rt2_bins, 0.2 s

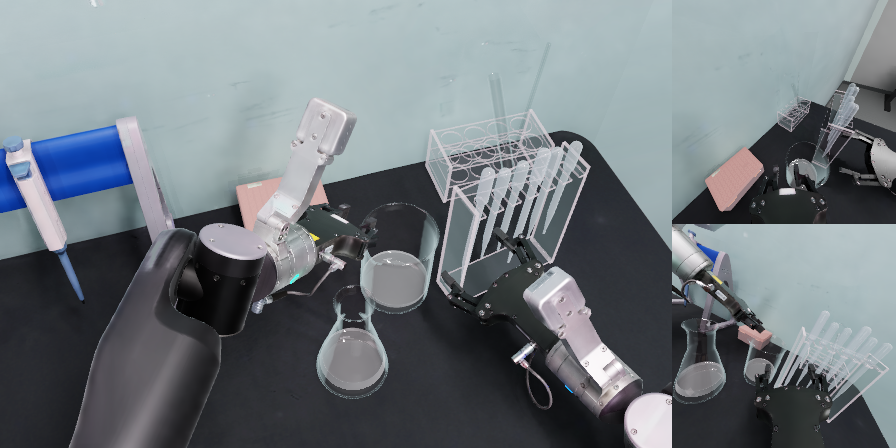R 590 -199 121, 93 35 -8, 36 -87 34, 69. L 665 -70 139, 57 -61 -55, -72 -69 0, 29. Camera 166 62 799, 60 -13 -79, -22 -98 0

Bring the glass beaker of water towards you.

0 128 128 128 128 128 128 0 128 129 128 128 128 128 152
